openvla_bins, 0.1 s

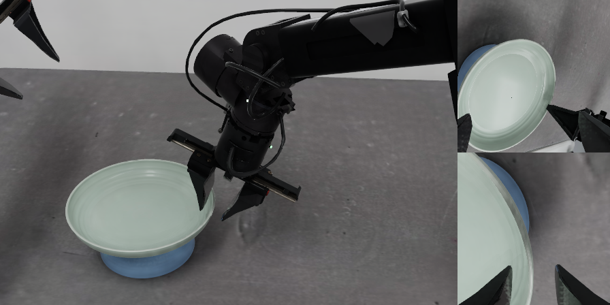R -18 72 777, -32 73 61, 89 45 -7, 27. L -250 -101 768, 63 57 53, 74 -65 -19, 66. Camera 592, 0 -83 -56

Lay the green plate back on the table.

129 125 125 129 128 128 103 128 128 128 128 128 128 202
